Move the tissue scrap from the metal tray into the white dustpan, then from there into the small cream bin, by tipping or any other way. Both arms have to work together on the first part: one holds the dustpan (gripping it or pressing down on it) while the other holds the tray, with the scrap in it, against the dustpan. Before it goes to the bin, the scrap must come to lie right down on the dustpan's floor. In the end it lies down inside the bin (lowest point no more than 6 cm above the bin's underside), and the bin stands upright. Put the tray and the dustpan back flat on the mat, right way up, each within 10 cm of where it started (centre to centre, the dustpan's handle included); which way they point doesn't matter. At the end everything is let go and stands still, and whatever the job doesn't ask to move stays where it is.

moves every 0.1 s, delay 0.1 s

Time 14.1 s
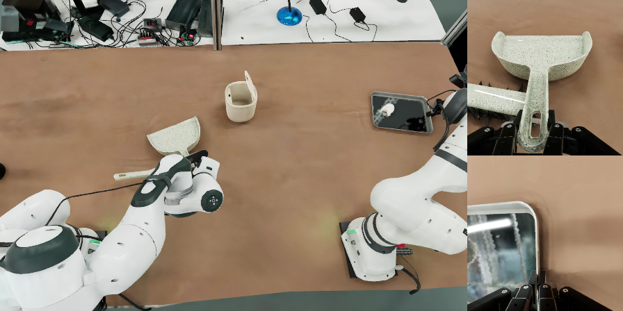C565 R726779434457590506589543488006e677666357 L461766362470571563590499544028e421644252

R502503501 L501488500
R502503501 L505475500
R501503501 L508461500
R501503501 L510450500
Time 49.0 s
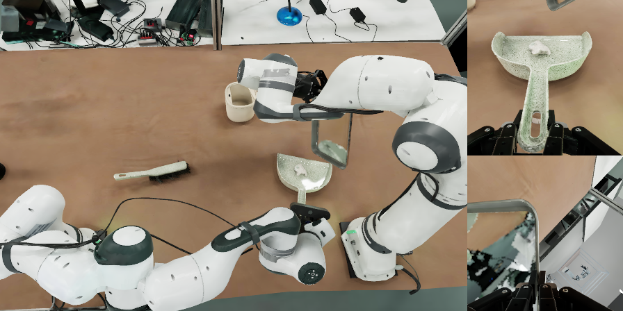C565 R590702405588545511525434571006e604618323 L566765319515572568598499479028e442682260

R535503516501505514493
R528503511501504512493
R530503512501505512493
R530504513501505513493
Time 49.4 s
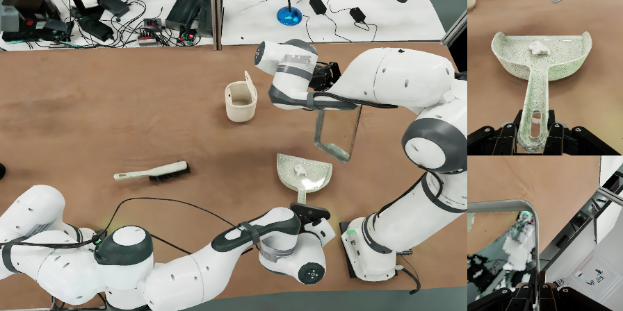C565 R599701410585552507534435568006e608617322 L566765319515572568598499479028e442682260

R534505516502506514493
R526505511501504511493
R528507511501505512493 L500492499
R529509512502505513493 L500483499
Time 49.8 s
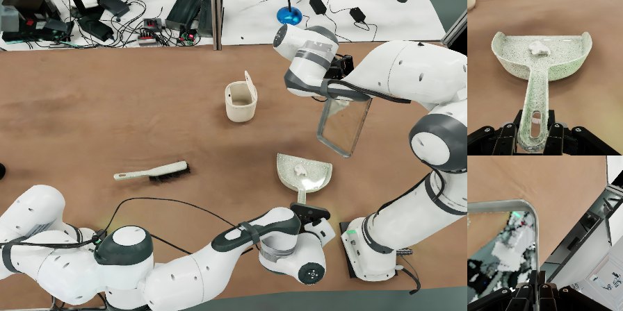C565 R609702416580560503544438565006e612616322 L566765319515572568598499479028e442682260

R533511515502506515493 L499475499501500500490
R525509511502505512493 L498477500
R527510511502505513493 L489469505
R527511511503506513493 L481464508502500502490
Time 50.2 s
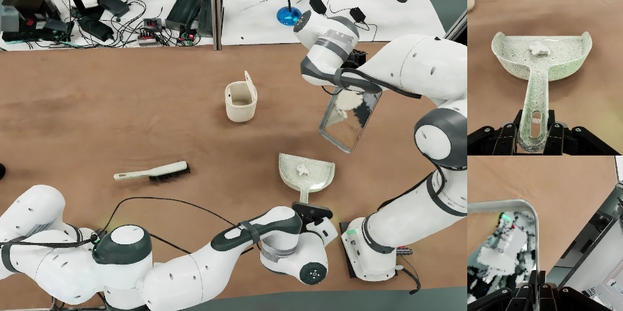C565 R619704421574568499554442561006e616615322 L567761318517572567598497479028e441680260

R531513514503506515493 L472458512502500503490
R524510510503505512493 L473466509502500504490
R526510511503505513493 L465470511501500504490
R526511513503506514493 L458474514500500503490
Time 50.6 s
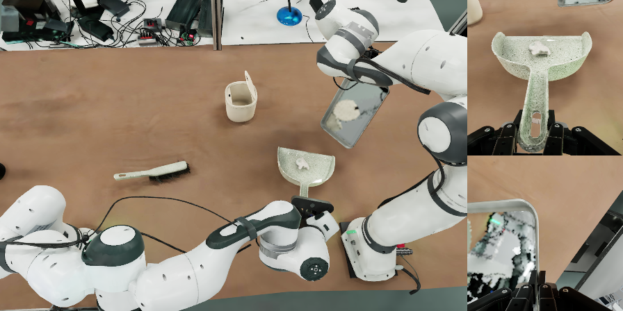C565 R629707426566575495563447557006e619615323 L564751320516572568598497480028e439673258

R530512516503507515493 L452475518500500503490
R523509513503505512493 L459481514500501503490
R525509515503506512493 L456482514500501503490
R525511517503506513493 L453482514500501503490
